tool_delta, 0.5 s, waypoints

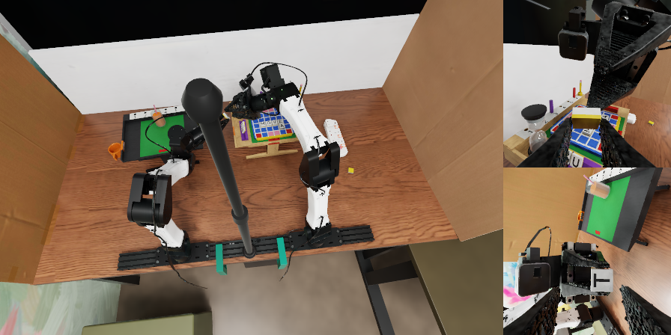R -87 680 593, -91 40 -1, 38 87 32, 52. L -114 707 589, 81 -13 57, 57 1 -82, 21. Camera 1011, -2 88 48, 100 2 0

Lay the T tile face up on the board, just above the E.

R497512515496500503501 L500500500500500500488
